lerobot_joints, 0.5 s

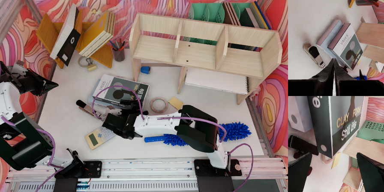R joints 72 120 80 -26 55 -20, 266 45 80, 85 -2 -53, 52 -18 84, 86. L joints 38 86 72 -44 41 -18, 332 414 207, 72 -27 -64, 40 -60 70, 0. Camera -112 14 849, 50 0 -86, -1 -100 -1
{"right_j1.pos": 72.4, "right_j2.pos": 119.7, "right_j3.pos": 80.3, "right_j4.pos": -25.9, "right_j5.pos": 54.6, "right_j6.pos": -19.8, "right_grip.pos": 93, "left_j1.pos": 38.3, "left_j2.pos": 85.9, "left_j3.pos": 71.8, "left_j4.pos": -44.2, "left_j5.pos": 41.1, "left_j6.pos": -18.4, "left_grip.pos": 0}

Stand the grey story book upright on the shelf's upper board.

{"right_j1.pos": 67.9, "right_j2.pos": 121.9, "right_j3.pos": 79.3, "right_j4.pos": -16.1, "right_j5.pos": 51.4, "right_j6.pos": -27.3, "right_grip.pos": 93, "left_j1.pos": 38.3, "left_j2.pos": 85.9, "left_j3.pos": 71.8, "left_j4.pos": -44.2, "left_j5.pos": 41.1, "left_j6.pos": -18.4, "left_grip.pos": 0}
